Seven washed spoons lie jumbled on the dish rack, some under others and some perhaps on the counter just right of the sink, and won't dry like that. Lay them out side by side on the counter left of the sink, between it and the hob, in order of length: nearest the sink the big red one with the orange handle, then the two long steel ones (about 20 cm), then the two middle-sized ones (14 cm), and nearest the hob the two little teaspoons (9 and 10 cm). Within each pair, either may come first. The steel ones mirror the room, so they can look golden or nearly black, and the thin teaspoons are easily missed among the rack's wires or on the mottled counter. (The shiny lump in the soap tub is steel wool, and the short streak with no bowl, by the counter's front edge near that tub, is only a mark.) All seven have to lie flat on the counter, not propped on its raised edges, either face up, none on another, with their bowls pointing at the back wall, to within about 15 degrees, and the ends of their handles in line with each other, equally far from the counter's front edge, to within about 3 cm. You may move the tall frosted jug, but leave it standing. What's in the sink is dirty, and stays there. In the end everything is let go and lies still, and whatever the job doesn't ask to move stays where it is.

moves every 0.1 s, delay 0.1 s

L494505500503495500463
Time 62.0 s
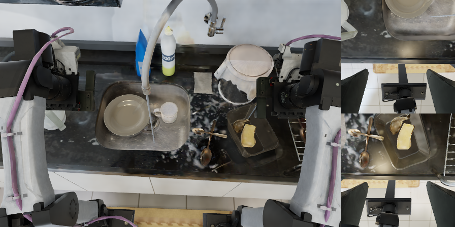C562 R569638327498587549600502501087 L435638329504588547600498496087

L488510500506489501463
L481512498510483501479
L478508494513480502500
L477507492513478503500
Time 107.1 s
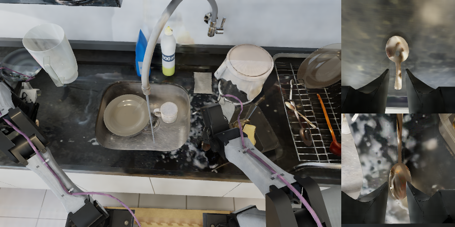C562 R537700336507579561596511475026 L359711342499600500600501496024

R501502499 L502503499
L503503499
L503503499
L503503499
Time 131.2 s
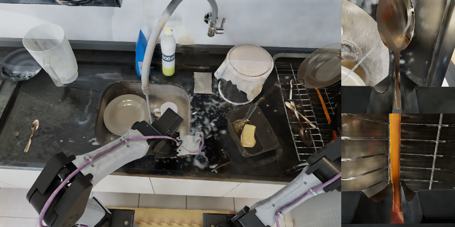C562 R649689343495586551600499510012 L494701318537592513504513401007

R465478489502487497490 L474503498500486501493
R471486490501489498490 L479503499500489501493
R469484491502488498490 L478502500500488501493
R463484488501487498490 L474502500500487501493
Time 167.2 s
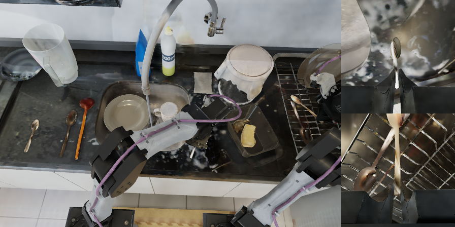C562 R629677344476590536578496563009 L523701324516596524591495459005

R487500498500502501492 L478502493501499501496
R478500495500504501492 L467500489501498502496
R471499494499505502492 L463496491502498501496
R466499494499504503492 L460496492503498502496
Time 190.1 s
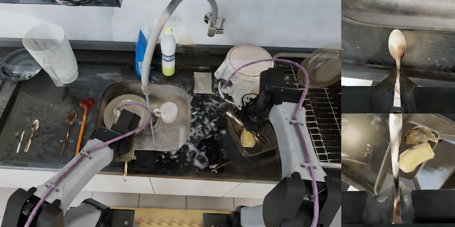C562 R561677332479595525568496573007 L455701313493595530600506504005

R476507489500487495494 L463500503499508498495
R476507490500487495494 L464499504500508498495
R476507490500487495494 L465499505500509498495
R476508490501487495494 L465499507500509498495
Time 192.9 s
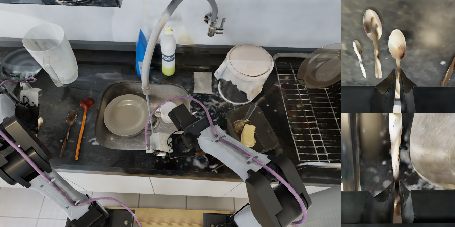C562 R508703317464593499488497599007 L370703338494597522600506498005

R501517493496497497494 L495512507501502496495
R501516493496497497494 L498509507501502496495
R501515493496497497494 L498511507501502496495
R502515493496497497494 L499512505501502496495
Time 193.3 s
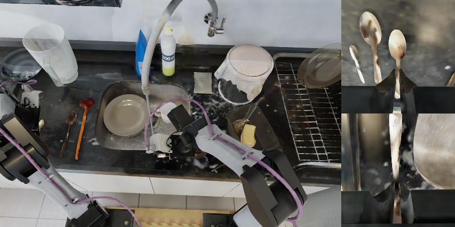C562 R508705317465594496488499599007 L369706337496598520600504498005

R501514493497497497494 L499510505501502496495
R502514493497497497494 L499510505501502496495
R502515493496497497494 L500511505501502496495
R503515493496497497494 L500510505501502496495
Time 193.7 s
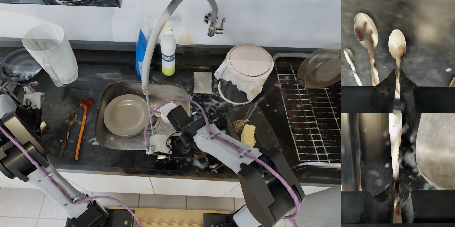C562 R508707316466594495488501599007 L370709337498598518600502497005

R502514494497497497494 L499507506502502497495
R502511494497497498494 L499505506502501497495
R502510494498497498519 L499504506503501497520
R501510494498497498519 L499504506503501497520
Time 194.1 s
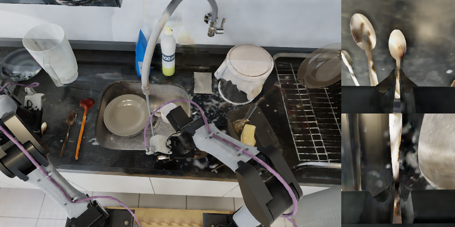C562 R508707316467594494487502599010 L370710337499598518600502497009

R502510494498497498515 L499504506503501497515
R502509495498498498500 L498504506502501498500
R502506496 L499502504
R500503498 L499500503
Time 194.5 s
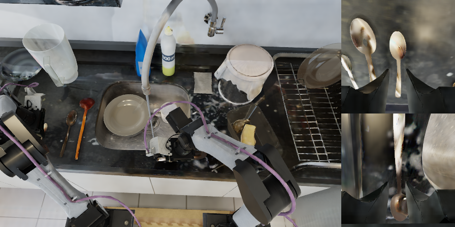C562 R509710315468595492486504599025 L370711338501598519600500497024

hold
hold
hold
hold
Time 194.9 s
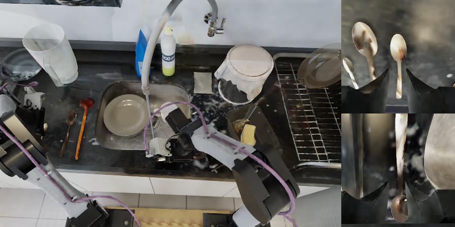C562 R509710315469595491485504599025 L369711339501598520600500496024

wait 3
R500498500 L499496500501500501500
R500496501501500501500 L499492501
R499493502502500502500 L498485502503500503500
R498491502503500503500 L497478503504500505500
R498487504504500504500 L499466504507501507500
R497482505505500504500 L502454504509503509500
R496476506507500506500 L516456501509506509500
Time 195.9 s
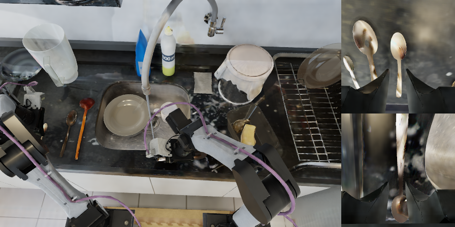C562 R509709315468594492485503599025 L369706339499597523600502496024

R495473507508500506500 L532467496507510507500
R497470507508501507500 L543485491504512504500
R499468506509502507500 L548494493502514502500
R507466504508505507500 L548496492502514502500
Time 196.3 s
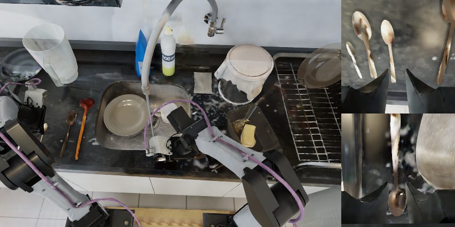C562 R508703316463593499485495599025 L378700336497596527599507487024

R515467501506508506500 L546495492503514502500
R522473499503511504500 L546494492503514502500
R526477499501514502500 L546494492503514502500
R528481498499515502500 L546496492503514502500
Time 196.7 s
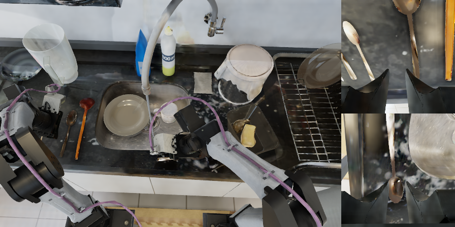C562 R512695316460591506492490599025 L392700333500596528596508473024

R528482498499515502500 L546497491503513502500
R528483498500515501500 L546497491503513502500
R527483497500515501500 L546498490503513501500
R528483497500515501500 L545498490504513501500
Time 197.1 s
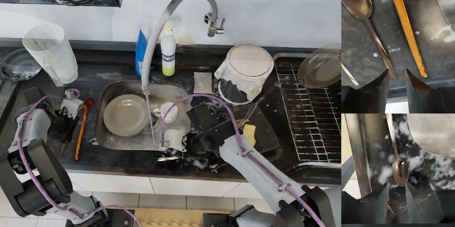C562 R520691314460591509504492600025 L406700330503596529591509460024

R529483497500515501500 L544499489504513501500
R528484497500515501500 L545499489503512501500
R528484497500515501500 L545500489503512501500
R528484497500514502500 L545501489503512501500
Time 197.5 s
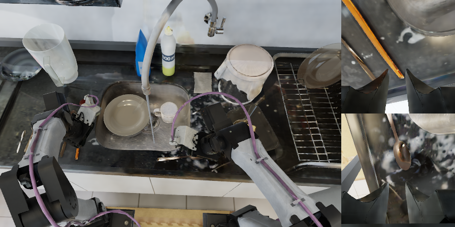C562 R528687312462591513518494598025 L419700327507595530584510447024

R528483497500514502500 L544501488503510501500
R526482497500514502500 L543502487503509501500
R524481498501513502500 L541502487503509501500
R524479500502513503500 L540502486502508501500
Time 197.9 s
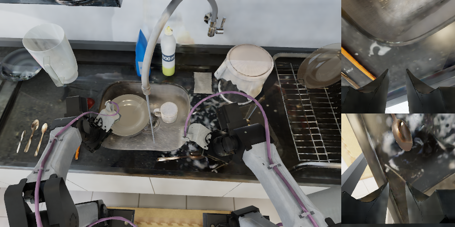C562 R536685310464592514529497596025 L432700324512594531576511436024

R524476501503513503500 L539502487502508501500
R523474503504513503500 L539503487502507501500
R522473504505512503500 L538503488502507502500
R523473503505512503500 L537503488502507502500
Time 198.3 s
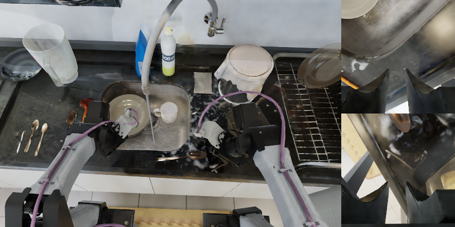C562 R545682307466593516544501590025 L448700321517594529565512425024

R523474503505512503500 L536503488502507502500
R523473503506511503500 L536503489502506501500
R523474503506511502500 L536503490501506501500
R524474502506510502500 L536503492501506501500
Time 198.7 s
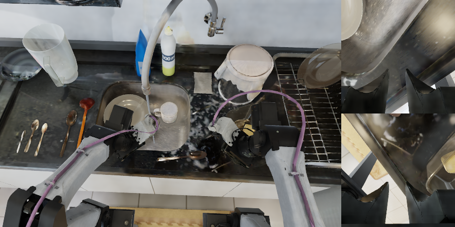C562 R553678306467592520556503583025 L462701318521594528554513417024

R524474502505510502500 L536503494500507501500
R524474501505510501500 L538501499501507501500
R524475502505510501500 L540497503502507500500
R525477501505510501500 L541495505502507500500
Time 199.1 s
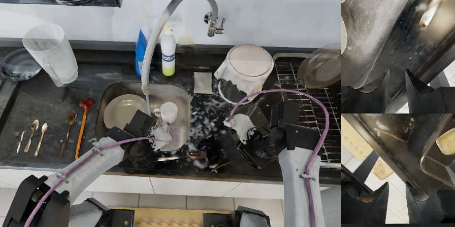C562 R561673304468592524566504575025 L475702316523595522543510410024

R525478501504510501500 L540496505502507500500
R525478501504510501500 L541496505501508500500
R525478501504510501500 L541496505501508500500
R525478500504510501500 L541496505501508500500
